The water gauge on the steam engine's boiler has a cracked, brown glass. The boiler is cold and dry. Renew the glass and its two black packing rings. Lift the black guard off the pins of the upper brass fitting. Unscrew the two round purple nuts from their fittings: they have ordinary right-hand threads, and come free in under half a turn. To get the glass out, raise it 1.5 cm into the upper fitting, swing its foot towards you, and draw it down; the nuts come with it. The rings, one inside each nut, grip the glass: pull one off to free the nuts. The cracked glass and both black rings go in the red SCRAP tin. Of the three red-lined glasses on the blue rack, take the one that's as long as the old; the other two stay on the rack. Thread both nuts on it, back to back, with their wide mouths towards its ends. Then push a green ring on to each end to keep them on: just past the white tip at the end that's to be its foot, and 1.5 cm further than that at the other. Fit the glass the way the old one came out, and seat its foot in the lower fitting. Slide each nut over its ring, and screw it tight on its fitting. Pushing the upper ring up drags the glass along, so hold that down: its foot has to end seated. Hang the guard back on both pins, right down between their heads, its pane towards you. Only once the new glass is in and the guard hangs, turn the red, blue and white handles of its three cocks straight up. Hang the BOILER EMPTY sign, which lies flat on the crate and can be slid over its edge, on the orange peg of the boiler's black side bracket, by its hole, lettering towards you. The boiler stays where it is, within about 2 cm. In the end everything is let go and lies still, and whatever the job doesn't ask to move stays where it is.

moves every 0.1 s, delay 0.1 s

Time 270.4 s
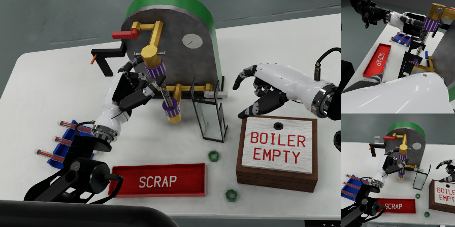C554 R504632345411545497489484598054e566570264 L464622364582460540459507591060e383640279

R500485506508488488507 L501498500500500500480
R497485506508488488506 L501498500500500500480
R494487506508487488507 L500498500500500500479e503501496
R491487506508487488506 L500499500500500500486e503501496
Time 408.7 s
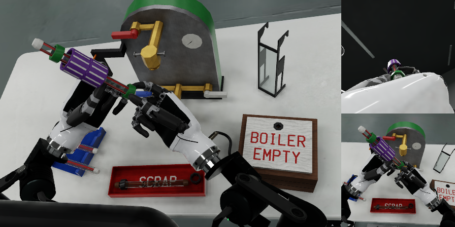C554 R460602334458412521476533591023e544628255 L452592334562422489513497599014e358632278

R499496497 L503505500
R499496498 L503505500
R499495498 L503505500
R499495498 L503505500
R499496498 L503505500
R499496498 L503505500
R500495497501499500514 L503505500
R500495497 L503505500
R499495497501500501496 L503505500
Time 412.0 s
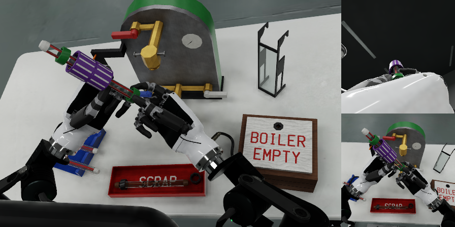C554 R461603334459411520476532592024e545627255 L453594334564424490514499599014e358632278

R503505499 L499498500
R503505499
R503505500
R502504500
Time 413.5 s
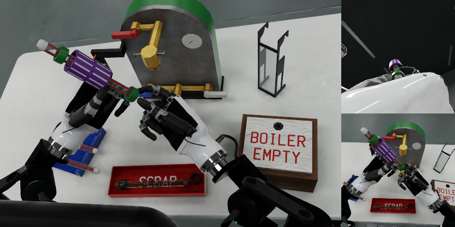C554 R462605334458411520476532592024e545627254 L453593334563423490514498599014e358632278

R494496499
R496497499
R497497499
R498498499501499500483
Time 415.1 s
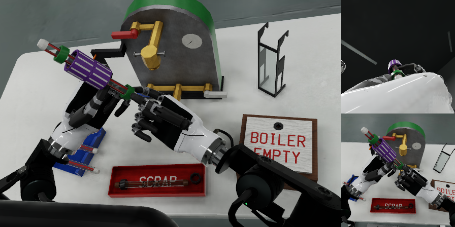C554 R460602334456414526457546578023e550622258 L453593334563423490514498599014e358632278

R499499499
hold
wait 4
R500499499500500500522
R500499499500500500522
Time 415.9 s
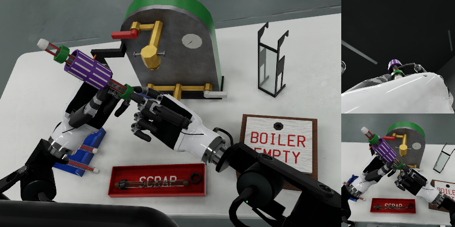C554 R460602334456414526456546578024e550622259 L453593334563423490514498599014e358632278

R500499499500500500512
R501501501500500500505
R501501501
R501501502
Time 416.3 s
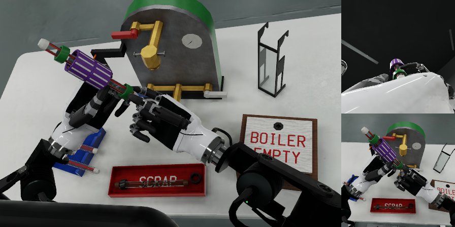C554 R459601333456414525455545577034e550622259 L453593334563423490514499599014e358632278

hold
R504505501
R508510500
R510513500
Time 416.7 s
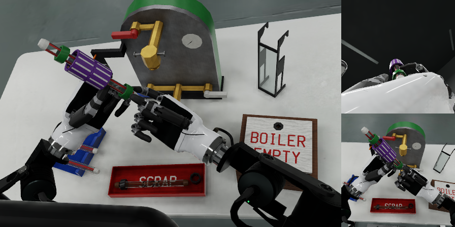C554 R461603334456414525455545577034e550622258 L453593334563423490514499599014e358632278

R510513499
R510513499
R508511499
R507508501500502497507 L500504504500500501491e502502497
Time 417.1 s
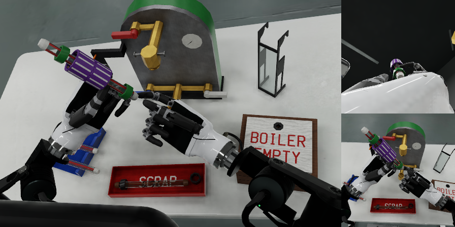C554 R465607333456414525456545577034e551621257 L453593334563423490514499599014e358632278

R506506501501502496507 L499508508499499502491e502501498
R507504501502502495505 L498510511498499503491
R507505502503502495500 L497510511498499503491
R507504502503503495500 L497510511499499503491
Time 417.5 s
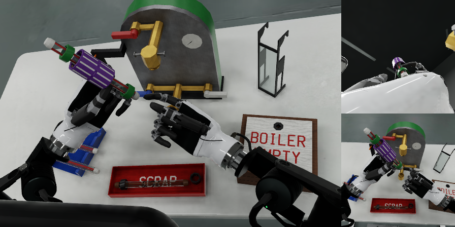C554 R467610334451416524461546580037e553620255 L452597338566425492513501599014e358632278

R507505502502503496500 L498510511499499503491
R507504501502502496500 L498509512498499503491
R504503501501501497500 L498505507
R504504502501501497508 L500507504500500502491
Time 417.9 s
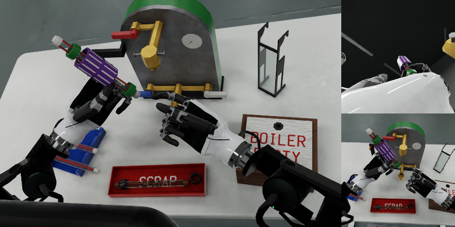C554 R469611335447418524466546582037e554618255 L452600341569428494512503599014e357631279

R504505503502502496508 L502511505499500503491
R505505504503502495505 L502513505499499503491
R504505504502502496500 L503513505499499503491
R504505505502503496500 L503513505498499503491
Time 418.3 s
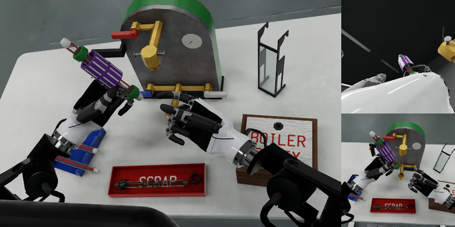C554 R471613336443421523471546584042e555617254 L452605343572431495511505599014e357631280

R504505504503503495500 L503513505498499503491
R505505504503502495500 L503514505499500503491
R504503503501501497500 L502509504
R503503504501501497507 L503508502499499502491
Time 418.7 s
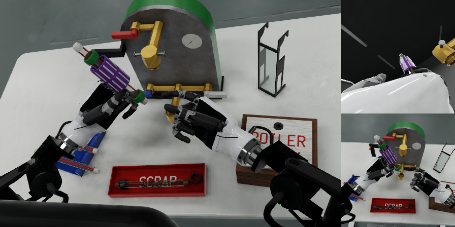C554 R472615337439424523476545586042e555617254 L453611345575434497511508599014e358632280

R503504504502502496507 L505511501499499503491
R503505505503502495505 L505514502498500503491
R503505505503502496500 L504514503498499503491
R504505505502503496500 L505513502498499503491
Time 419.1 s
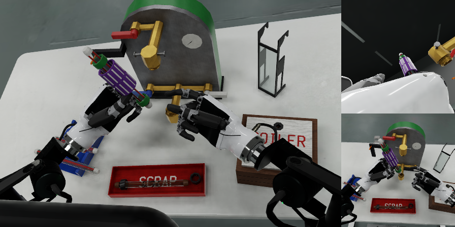C554 R473617339435427522481544588046e556616255 L455615346577437499509510599014e359632280

R503505505502502496500 L505514502498500503491
R503504504503502496500 L505514502499500503491
R502503504502502497500 L504509502
R502503504501501497507 L504509501499499502491
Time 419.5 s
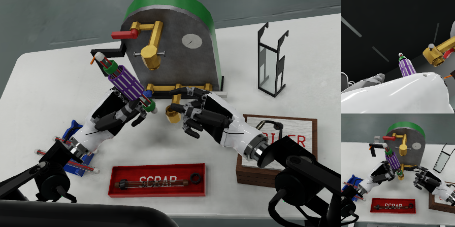C554 R475619341432430522486542590046e556616255 L457621347580440501508512599014e360633280

R502505504502501496507 L505511501499499503491
R503505505503502495505 L506513501498500503491
R503505505502503495500 L506514501498500503491
R502505505502502496500 L506513501499499503491
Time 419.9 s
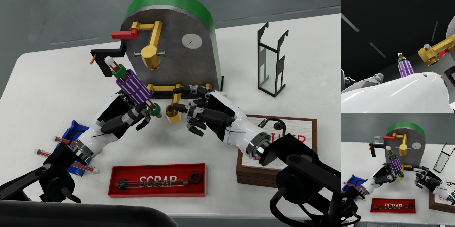C554 R476621343428434523492541591049e556616256 L459626347582443503507515599014e362633281

R501505504502502496500 L506513501499499503491
R502505505503502496500 L505513501498499503491
R500503503502501497500 L504509501
R500503504501501497506 L504509501499500502491
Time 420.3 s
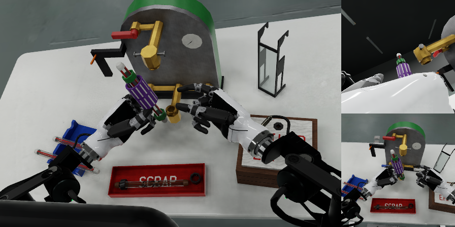C554 R477623345425438523497538592049e556616256 L461631347584447505505517598014e363634281

R500504504502501496506 L506512501499500503491
R501505504503502496500 L507513501499499503491
R501505505502502496500 L507512501498499503491
R500505505502502496500 L506512501498500503491
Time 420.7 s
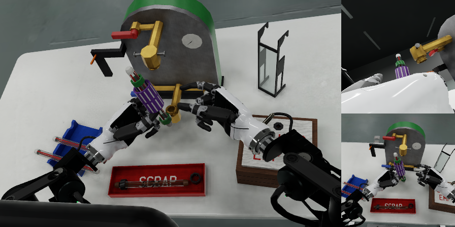C554 R478625346422442523501536593052e556616257 L463636348587450507503519598014e365635281

R500505505502502496500 L506513501499500503491
R500505504502502496500 L506513501499499503491
R500503503502501497500 L505508500
R500504504502501497500 L505508501499500502491
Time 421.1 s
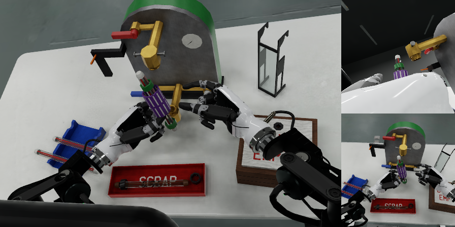C554 R478627348419446524506533594052e555616257 L465640348588454508502521598014e367635281

R500505505502501496500 L506511503498500503491
R500505505502502496500 L507513503498499503491
R500505505502502496500 L508512503499499503491
R500505505502502496500 L508512503499500503491e505499509
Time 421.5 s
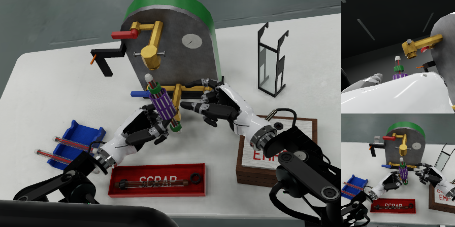C554 R479630350417450525511530595052e555616258 L467646349590458510500523597014e369636282

R500505505502502496500 L507511503499500503491e504498510
R499505504502501496500 L506510503499499503491
R499504503501501497500 L504506503
R499504505502502497500 L502502501
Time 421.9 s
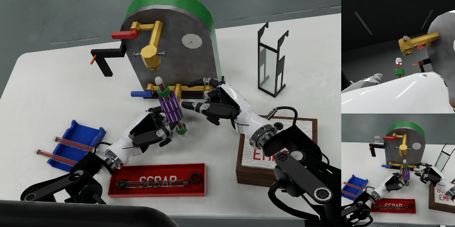C554 R479632352415455526515527595052e555617259 L470650350592462511499525597014e371636284

R499506506503502495500
R499506506503502495500
R499505506502502496500
R499505505502502496500
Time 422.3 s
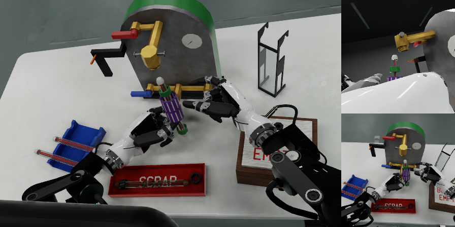C554 R480634354413460528520522595052e554617260 L470650350592462511499525597014e371636285

R499505505502501496500 Le498497506
R499504504502501497500 Le498497507
R498503504502501497500
R497503503501501497500
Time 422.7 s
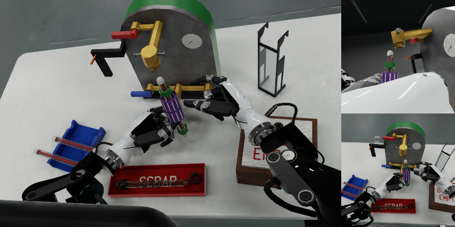C554 R480636356411464529523518596052e553618261 L470650350592462511499525597014e371635286

R497503503501501498500
R496502502501501498500
R497502502501501498500
R497501502501500498500
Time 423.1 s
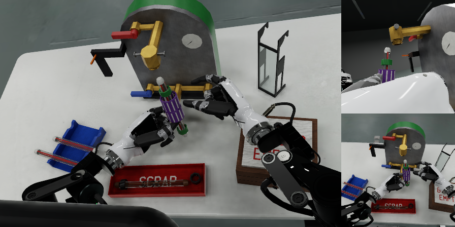C554 R480637357411467530526516595052e552618262 L470650350592462511499525597014e371635286

R497502502501500498500
R497502503502501498500
R497503503502501498500
R497502502501501498500 Le498497506
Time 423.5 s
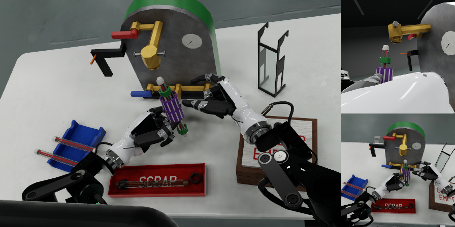C554 R479638358410469531528513595052e552619263 L470650350592462511499525597014e371635286

R497502502501501498500 Le498497506
R496501502501500498500
R497502503501500498500
R498501502
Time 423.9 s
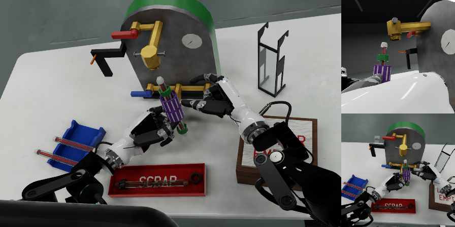C554 R479639360409472531529511595052e551619264 L470650350592462511499524597014e370634287

R498501500
R498500500
R498500500
hold
